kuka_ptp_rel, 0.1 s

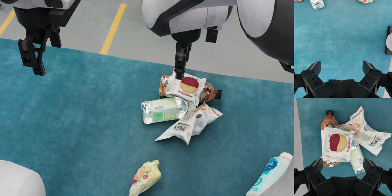R joints 9 12 13 -125 -4 136 73, 515 -44 171, -1 0 -100, -100 5 1, 81. L joints -1 -40 -1 -153 0 113 46, 334 242 320, 0 2 -100, -100 4 0, 85. Camera -179 -65 829, 65 11 -76, 17 -99 0

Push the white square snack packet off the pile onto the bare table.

R: PTP_REL {A1 1.31, A2 2.45, A3 0.12, A4 1.32, A5 -1.00, A6 0.95, A7 2.06}
R: GRIP(40.0)
